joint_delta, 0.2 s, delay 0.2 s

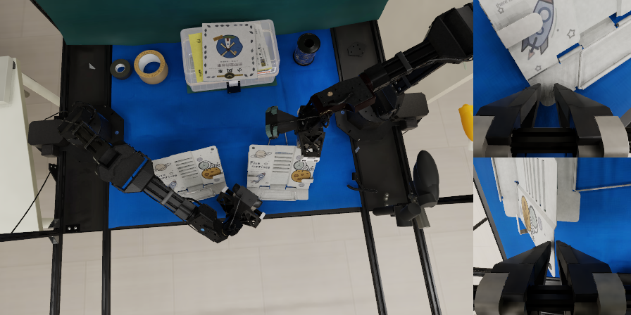R joints 20 -12 30 11 69 22, -133 -206 165, -19 0 -98, 98 -11 -19, 4. L joints -41 55 -30 49 74 -110, -248 -49 16, 55 -47 -69, -64 -77 2, 12. Camera -318 -2 941, 21 -1 -98, -8 -100 0

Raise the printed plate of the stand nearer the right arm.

R681599330371615709496 L501506500489499502499
